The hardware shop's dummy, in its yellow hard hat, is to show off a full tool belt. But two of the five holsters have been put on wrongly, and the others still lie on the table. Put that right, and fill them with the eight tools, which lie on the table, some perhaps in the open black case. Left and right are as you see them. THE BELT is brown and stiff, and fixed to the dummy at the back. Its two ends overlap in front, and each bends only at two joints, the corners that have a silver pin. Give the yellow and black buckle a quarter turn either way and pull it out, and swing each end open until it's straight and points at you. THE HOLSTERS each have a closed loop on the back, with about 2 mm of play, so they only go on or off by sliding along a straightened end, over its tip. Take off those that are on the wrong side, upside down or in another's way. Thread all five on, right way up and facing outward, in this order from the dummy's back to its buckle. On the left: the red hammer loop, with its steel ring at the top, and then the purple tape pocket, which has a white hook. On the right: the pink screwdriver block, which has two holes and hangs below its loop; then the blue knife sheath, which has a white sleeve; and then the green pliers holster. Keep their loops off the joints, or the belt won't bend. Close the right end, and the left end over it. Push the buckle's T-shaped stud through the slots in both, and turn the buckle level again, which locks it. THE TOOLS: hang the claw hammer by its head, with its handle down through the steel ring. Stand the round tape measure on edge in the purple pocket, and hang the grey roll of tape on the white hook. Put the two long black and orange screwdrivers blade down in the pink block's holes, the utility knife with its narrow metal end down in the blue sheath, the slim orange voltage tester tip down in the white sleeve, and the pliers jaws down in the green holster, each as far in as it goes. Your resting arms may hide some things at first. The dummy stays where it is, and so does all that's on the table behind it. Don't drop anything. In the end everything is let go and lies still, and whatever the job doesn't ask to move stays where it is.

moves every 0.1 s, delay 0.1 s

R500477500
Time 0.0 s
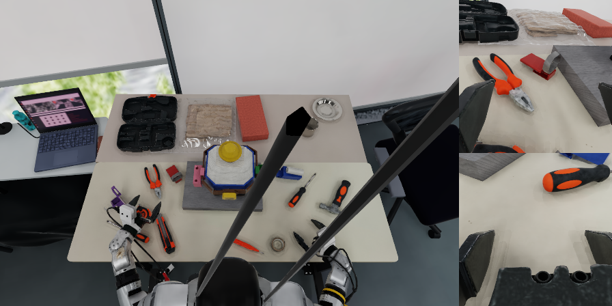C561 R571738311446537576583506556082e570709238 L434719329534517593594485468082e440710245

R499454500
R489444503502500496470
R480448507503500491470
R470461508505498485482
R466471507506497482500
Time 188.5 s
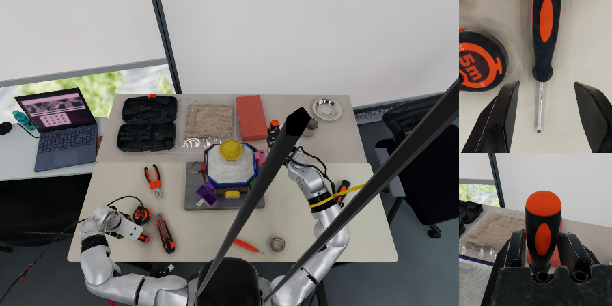C561 R537666370468526591595501533026e569664288 L415732303504600498461500408041e426677264

R496494502501502504490
R498495501e498505503
R497498499e500507502
R498502500
R499502500
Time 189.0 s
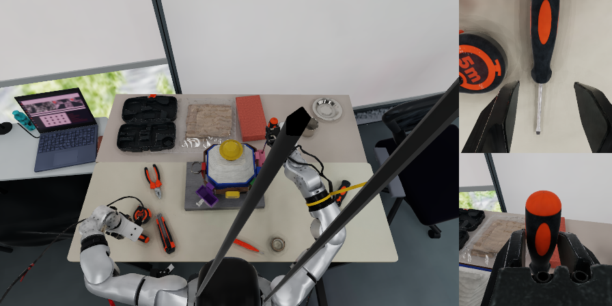C561 R536666371470525592595507530026e568665289 L416732303505600498461500408041e427676264

R498502500
R497500500
R498498500
R499496500
R499496500
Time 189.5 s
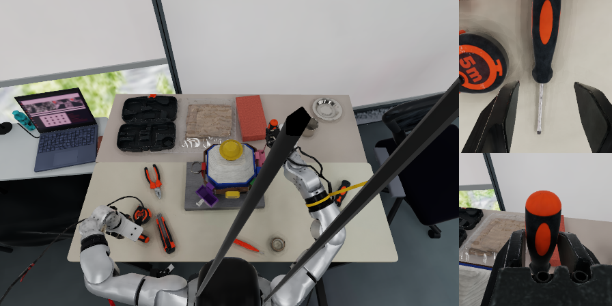C561 R536668371470525592595507529026e568666289 L416732303505600498461500408041e427676264

R499496500
R499497500
hold
hold
hold
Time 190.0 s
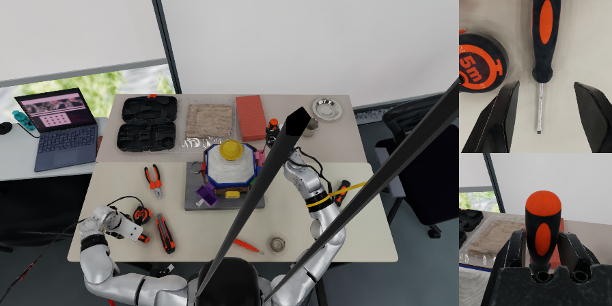C561 R536667371470524592595506530026e568667289 L416732303505600498461500408041e427676264

hold
R499501500
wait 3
R499504500
R499507500
R499506500
R500505500
R500506500
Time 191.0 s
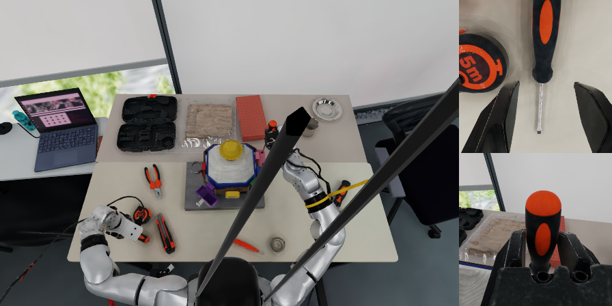C561 R535669371470524592595506530026e569668289 L416732303505600498461500408041e427676264

R500506500
R501502500
hold
hold
hold
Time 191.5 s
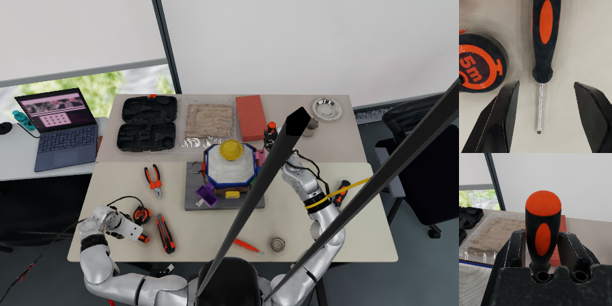C561 R535670371469524592595506530026e569669289 L416732303505600498461500408041e427676264

R501507500
R501513501
R500518501
R499518501
R498523500
R498525500
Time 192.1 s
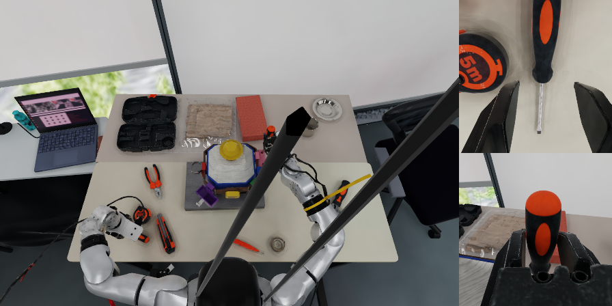C561 R535677371470523592595506530026e570672289 L416732303505600498461500408041e427676264

R499517500
R499514501
R499514501
R499515500
R499512500
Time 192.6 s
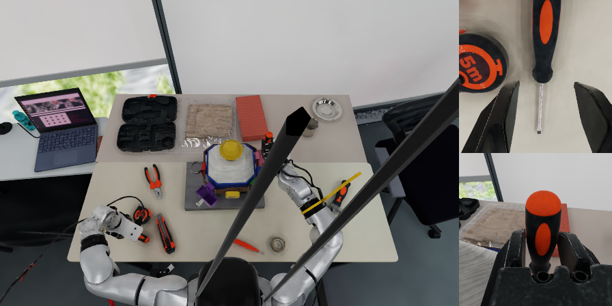C561 R534685371470523592595506530026e570676289 L416732303505600498461500408041e427676264

R499510500
R500510500
R500509500
R499510500
R499510500
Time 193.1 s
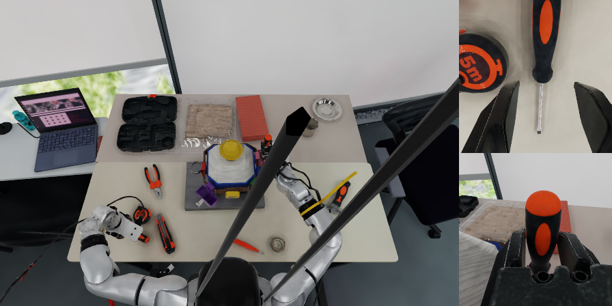C561 R534689371470523592595506530026e570678288 L416732303505600498461500408041e427676264

R500506500
R500502501
hold
hold
hold
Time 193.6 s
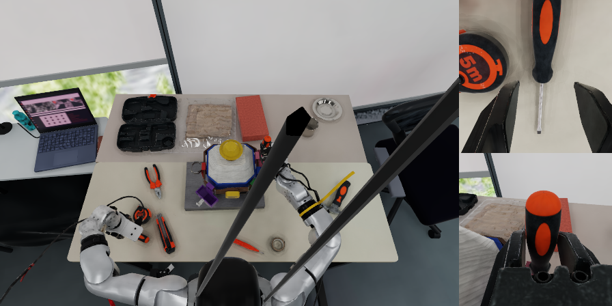C561 R534691371470523592595506530026e570679289 L416732303505600498461500408041e427676264

hold
L501514500
L502525500
L501529499
L499525498
L498521498
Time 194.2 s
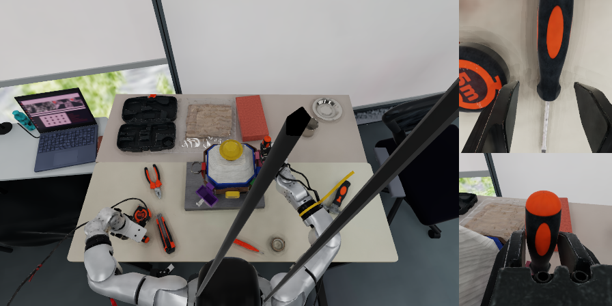C561 R534691371470524592595506530026e570679289 L417739304506600499461501408041e427679265

L498514497
L498508497
L499504497
L499503498
L499503498
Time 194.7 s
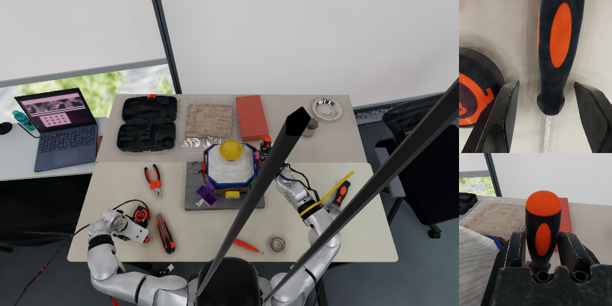C561 R534691371470524592595506530026e570679289 L417743304505600499461501408041e427681266

L499503498499500501460
L500503498499500501460
L502502500500500500474
L503502500500500499480
L503502500500500499479
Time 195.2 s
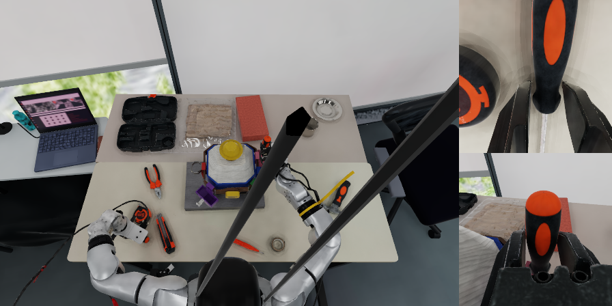C561 R534691371470524592595506530026e570679289 L416743303503600498461500408022e427681265

L502502500500500499479
L502490500
L502478499
L504480500
L502488501
L501495502
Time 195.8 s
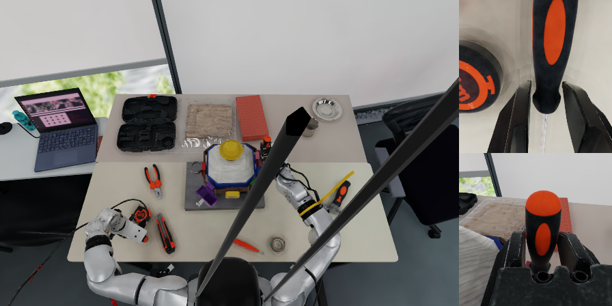C561 R534691371470524592595506530026e570679289 L417738303504600498461499408022e427679264

L499495501
L499496501
L499496502
L499497501
L499498501
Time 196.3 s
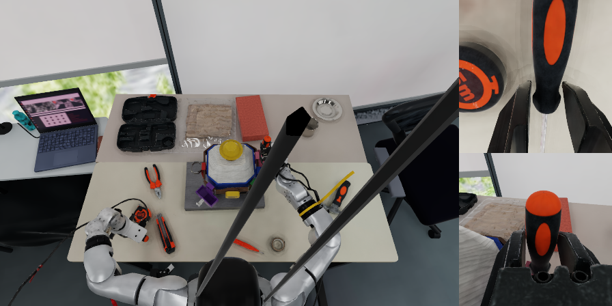C561 R534691371470524592595506530026e570679289 L417738303504600498461500408022e427678264

hold
hold
hold
R500500500500500499520 L513491499499497496490
R500500500500500499520 L526483497498494491490
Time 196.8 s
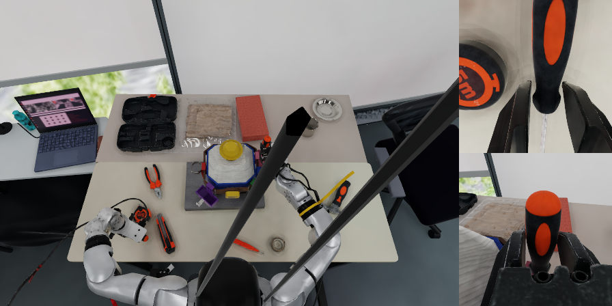C561 R534691371470524592595506530027e570679288 L417737303505600498462500407022e427678264

R501501499500500499516 L537479497498493487490
R505499487 L540479498498492486490
R509496474 L541479498498492486490
R509493466 L539479497497492486490
R494493466499493505500 L540479498497492485490
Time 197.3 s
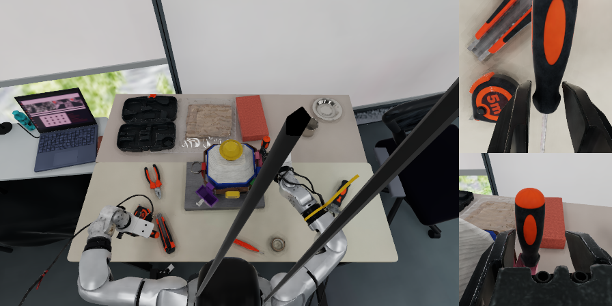C561 R538689366472524593596503529044e574678285 L431728302521598497473503404022e426671260

R483494467499489508500 L540479499497491485490
R480494470499487509500 L538480500497491486490
R478494471499486510500 L538479501497491486490
R477495472498486510500 L539478502498491486490
R478495473498486510500 L537479503498492487490
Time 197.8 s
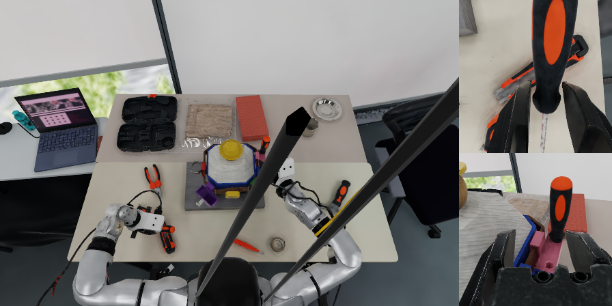C561 R532687353456522587590512543044e580675276 L447718302541591498487503401022e426666258

R478495473498486510500e505503488 L537480504498491486490
R479496472498486510500e505505488 L537480506497491486490
R479495473499487509500 L536480506497491487490
R479492472499486509500 L536480508497491487490
R479493472499486510500 L537481509497491486490
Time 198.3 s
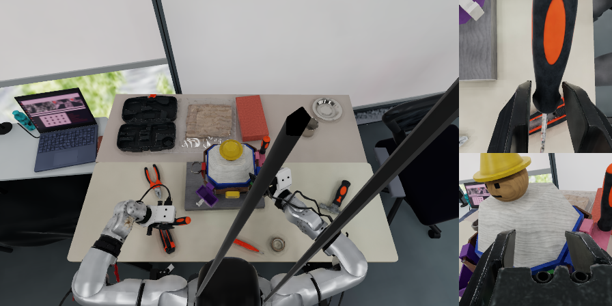C561 R523685341436517575577524560044e582676271 L462709305558581502500502400022e427665259

R481496473498487509500 L535482509497492487490
R480496473498487509500 L534482510497492487490
R481496472498487509500 L535482512497491487490
R481497473497487509500 L534483512497491487490
R481497473497487509500 L533483513497491488490
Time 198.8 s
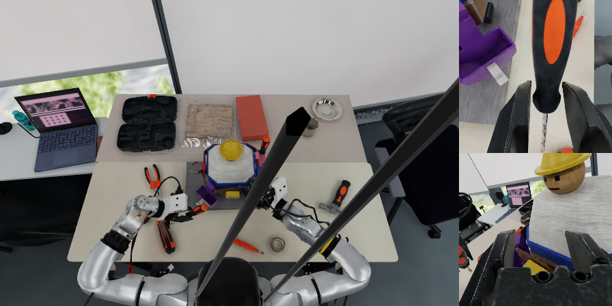C561 R514683329421509560559534573044e583676268 L478701310573568508513497401022e427669264

R481497473497487509500e501511497 L533483514497491488490
R483498474497488509500e501513497 L531483514497492489490
R488498482498491506500 L520489508498495492490
R494498491499495502500 L516491508499495494490
R498502496 L515491509500495494490
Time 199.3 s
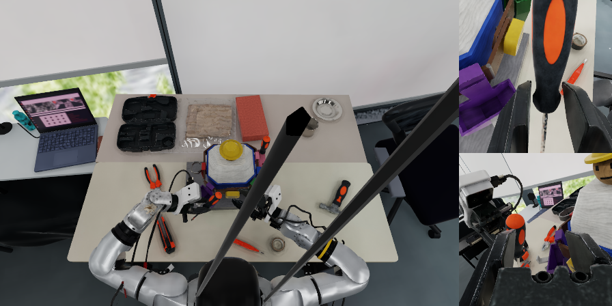C561 R508681319411500546542541581044e583679267 L490695315581556513523490403022e429673272

R500503498 L517490508499496494490
R500503498 L513491507500497495490
R500503499 L511492506500497495490
R500503499 L509494506500498496490
R501503499 L509493505501498496490
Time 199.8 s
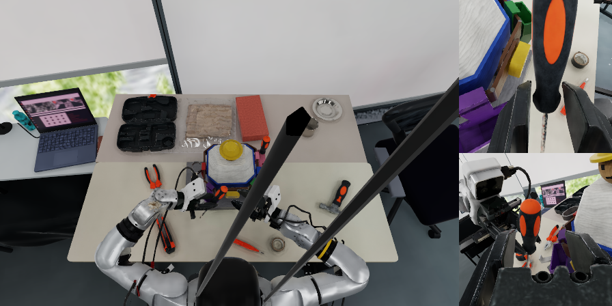C561 R507681318411500545541541582044e583679267 L496692318584551517527487405022e431675275

R501502500 L509494505501498497490
Re500507499 L509494504501499497490
Re500508499 L509494503501499497490
L505495503
L503496501
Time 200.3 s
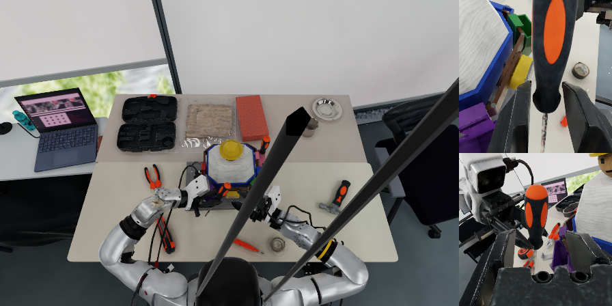C561 R507682318411501545540543581044e583680267 L498691320586548520530486406022e432676277

L503496501
L503497501
L502497501
L502497501
L501497501
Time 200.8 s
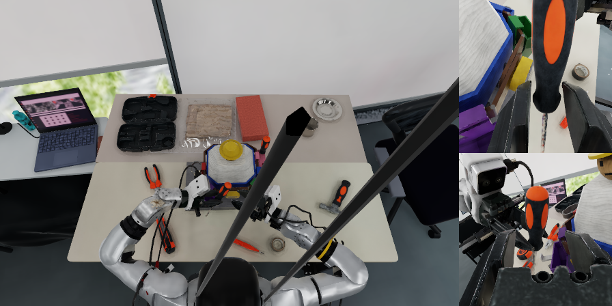C561 R507681318411501545541543581044e583680267 L499690320586547520530485406022e432676277

L501498501
hold
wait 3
R492500503
R485499506500500501500
R483500507
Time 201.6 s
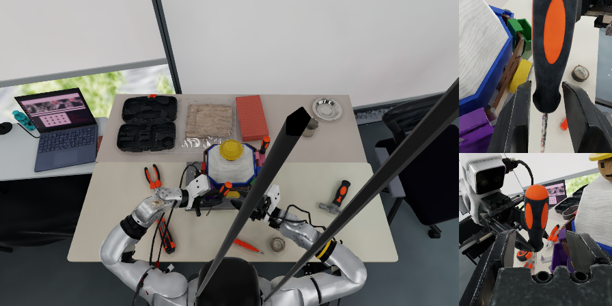C561 R506681319411499545540542581044e582682268 L499690320586547520529486405022e432676277

R487504507
R490504506499500499500
R492503504
R493502503
R493501503e493510507
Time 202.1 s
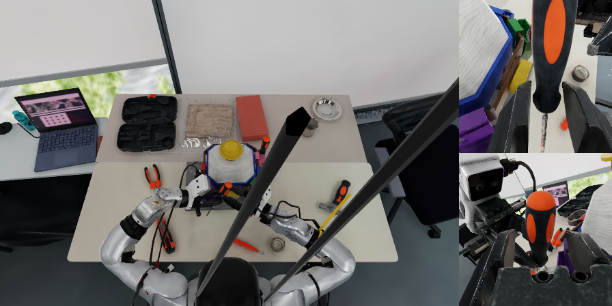C561 R500681321411499545540543581044e579687275 L499690320586547520529486405022e432676277

R492501503e492511508
R493499504
R495499503
R497498501
hold
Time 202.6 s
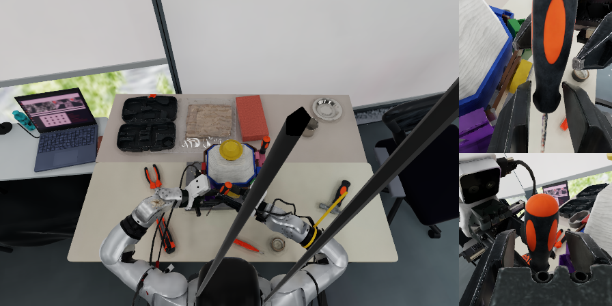C561 R498681323411499545540543581044e576690277 L499690320586547520529486405022e432676277

hold
hold
R499500499500499501460
R499500499500499501460
R499500500500500501471
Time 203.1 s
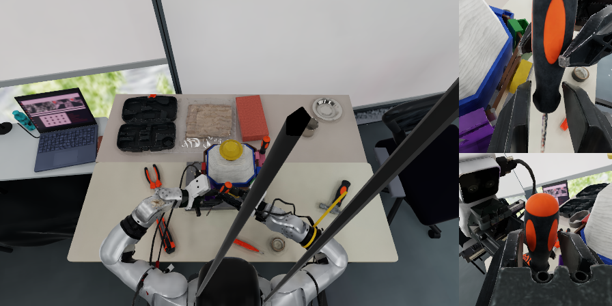C561 R497681323410500545540543581028e576690278 L499690320586547520529486405022e432676277

R500500500500500500476
R500500500500500500476
R500500500500500500476
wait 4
L500500500500500500516
L500500500500500500516
L500500500500500500513
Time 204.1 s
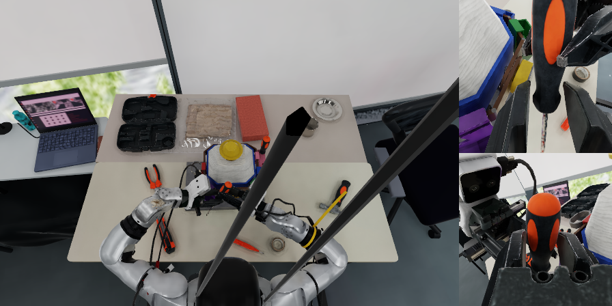C561 R497681323410499544540543581025e576690278 L499690320586546520530486406029e432676277

hold
hold
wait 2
L486494497
L473488494500501501500
L471486493
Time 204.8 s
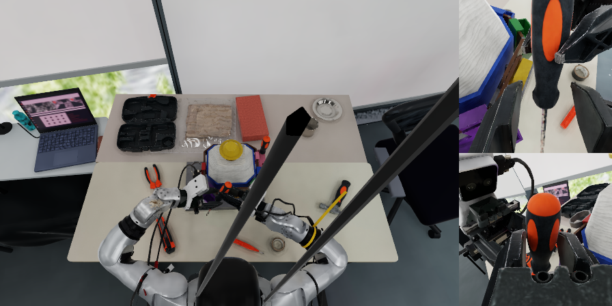C561 R497681323410499544540543581025e576690278 L496689319586547520530486405036e431675276

L475496494502507504516
L475508494505512508517
L475517496507515512509
L476523496507515514500
R509489507499501499490 L480522497507514513500
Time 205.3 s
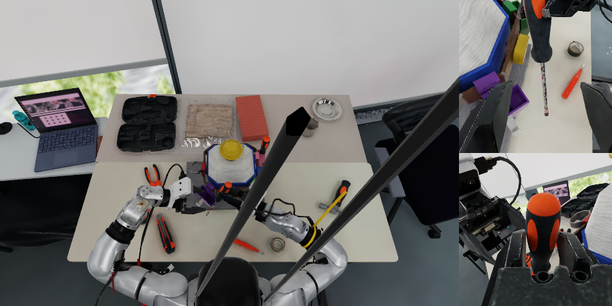C561 R497681323410499544540543581025e576689278 L486689316584554511516494402052e429672271

R517479513498503497490e504487501 L482521497506513512500
R521475515497503497490e504485501 L484518498505511510500
R522475516498502496490 L485517498504511509500
R525474518499503495490 L484518497505511509500
R524475517499502495490 L485517497504511509500
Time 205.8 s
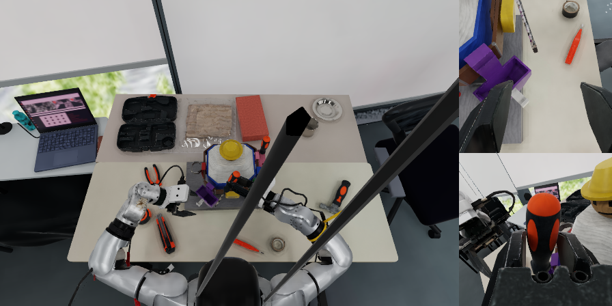C561 R504673329412505548546540579025e577684279 L479696315576565501497505400052e429673271

R525478518500502493490 L485517497505511510500
R527478519502502491490 L485517498505511510500
R527480519503502490490 L485516497505511509500
R531486521503504490490 L485517497504511509500
R533490522504504490490e495488507 L484517497504511510500
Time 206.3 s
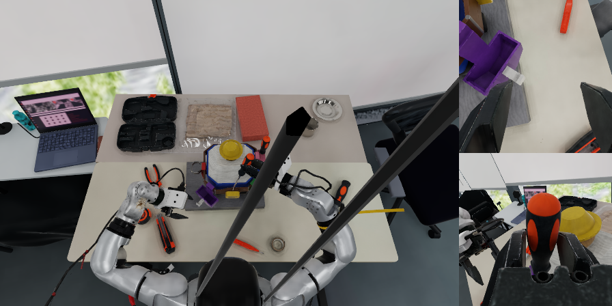C561 R514661336414512550551530580025e576675281 L473702314566575494479511403052e429674272

R533491522505504491490e495490506 L485516497504511509500e500495500
R531498526507505492490 L484517496504511510500e500494499
R530503529510506492490 L484518495505512510500
R525509528509505492490 L486518496504511509500
R521513528507506492490 L485517496504511509500
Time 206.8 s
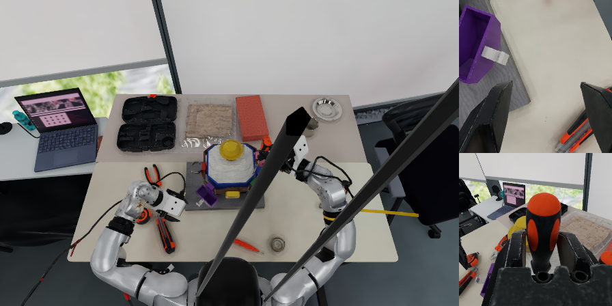C561 R528659347420517557560515579025e575671283 L467708313554584490460515409052e429673272

R519518529505507492490 L485517497504511509500
R518519528504507492490 L485516496504510509500e500495500
R512512517503505495490 L483518496505512510500e500494500
R506505507501502497490 L480521495505514512500
R500502501 L478525494505516513500
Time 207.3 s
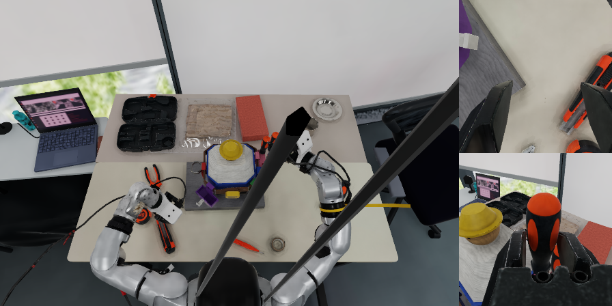C561 R535666358427520565567504574025e573673286 L461714312539591490443515419052e429673272

R499504500 L478523496507517513500
R498505500 L478523496507517513500
R498506500 L479522496507517514500
R498502500 L486515496504511509500e500495499
R498499499 L487514496504510508500e500494499
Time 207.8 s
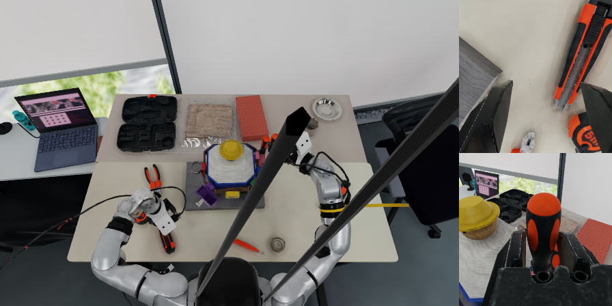C561 R535669358427521565567504574025e573674285 L452723310519598493423511437052e429674272

R498498499 L486515495503510508500
R498498499 L485517493502510509500
R499498500 L490511496501506506500
R499498500 L492509496501505505500
R499498500 L492508496501505504500
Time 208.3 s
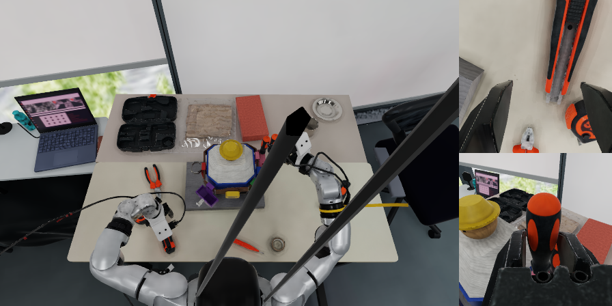C561 R535669358427521565567504574025e573674285 L448728310508600497415506448052e429673272

L492509496501505505500
L492508497502505505500
L492508497502505505500
L492507497502505504500
L494505497501503503500
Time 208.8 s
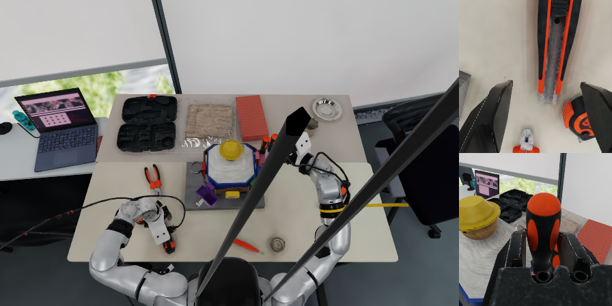C561 R535668358427521565567504574025e573674285 L445731309502600500410501456052e429673271

L496503498
L498502498
L498502498
L498502497
L498502497
L499501498
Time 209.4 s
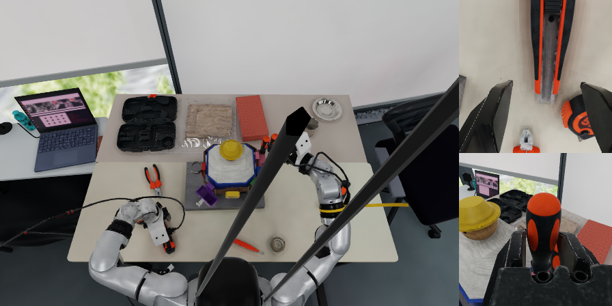C561 R535668358427521565567503574025e573674285 L444732309500600501409501457052e429673270

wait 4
R499501500
R499502501500500502490
R499502501
hold
hold
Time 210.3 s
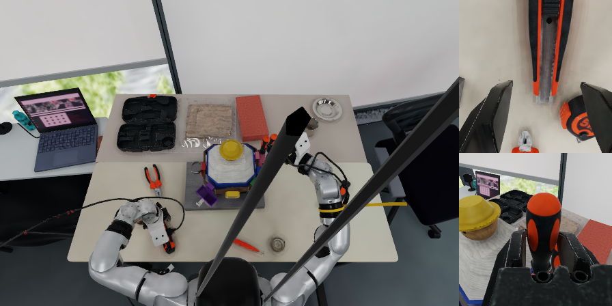C561 R534669358427520565567504574025e573674286 L444732309500600501409500458052e429673270

hold
hold
hold
hold
R500503499
R499506499
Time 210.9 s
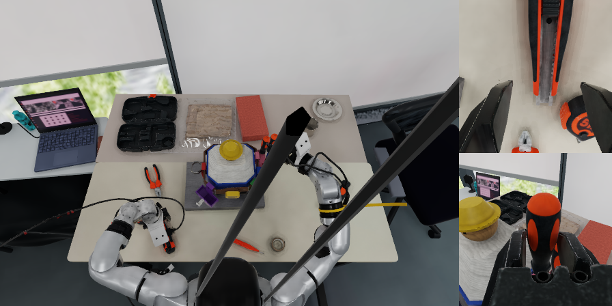C561 R534669358427520565567505574025e573674286 L444732309500600501409500458052e429673270

R498507499
R499506499
R499504499
hold
hold
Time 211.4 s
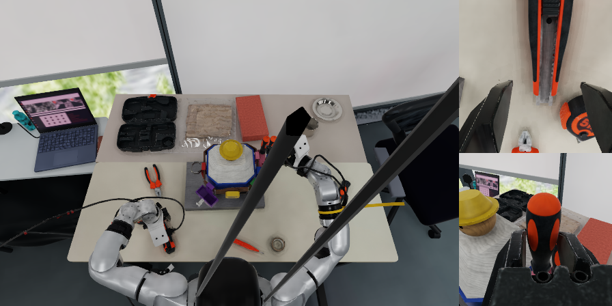C561 R534672358427520565567505574025e574676285 L444732309500600501409500458052e429673270

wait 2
R500507500
R500513501
R500519501
R498519501
R498522500
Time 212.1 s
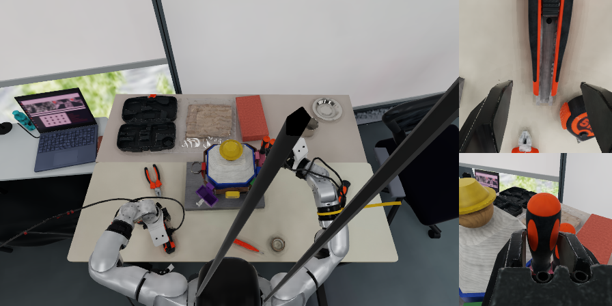C561 R534677358427520565567506574025e574679284 L444732309500600501409500458052e429673270

R498524501
R498517501
R498513501
R499513501
R499516501
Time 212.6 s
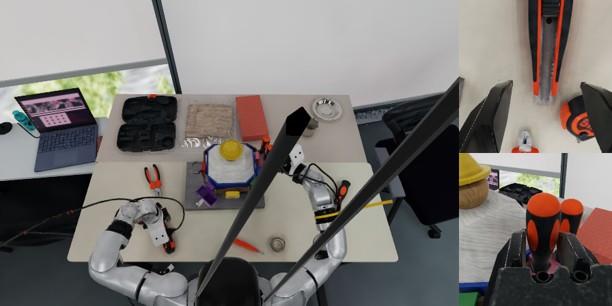C561 R533685358426519565567506574025e574683283 L444732309500600501409500458052e429673270

R499514501
R500512501
R500510501
R500510501
R500510500
